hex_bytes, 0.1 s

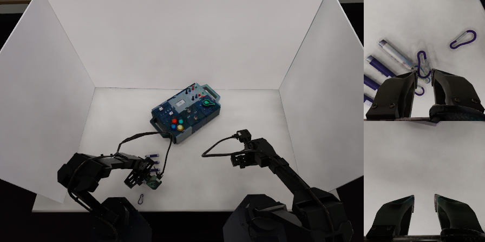R 255 924 330, 1 100 0, -98 1 -20, 30. L -208 1043 303, -3 100 -5, -64 -6 -77, 20. Camera 1078, -2 86 51, 100 2 0

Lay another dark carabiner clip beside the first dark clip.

8008008008008008008957897C37EE7FE800710C24
